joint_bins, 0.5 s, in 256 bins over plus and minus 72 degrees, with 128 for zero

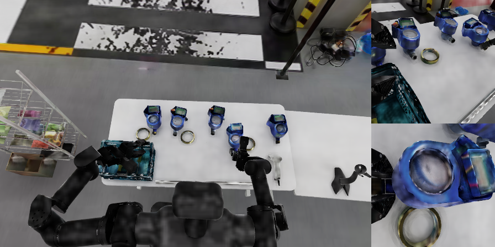R joints -4 -25 7 -100 -56 59 -36, 450 -290 35, 49 -6 -87, -13 -99 0, 26. L joints 26 77 7 -114 -14 -20 -32, 395 256 235, 41 -58 -70, -66 34 -67, 45. Camera 18 45 1450, 40 -1 -92, 3 -100 2

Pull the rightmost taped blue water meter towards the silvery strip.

158 117 123 103 127 121 133 0 56 111 82 147 103 86 80 112
